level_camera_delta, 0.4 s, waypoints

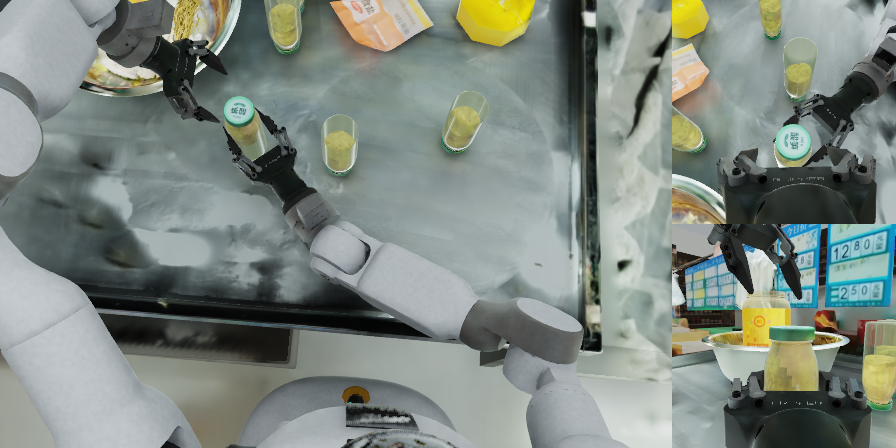R -166 1156 488, -57 1 82, 82 0 57, 61. L -185 1059 489, 50 87 -5, -10 -1 -100, 84. Camera 1263, 0 97 25, 100 0 0

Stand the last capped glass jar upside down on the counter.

R500470500501500501459 L499490497500489500511
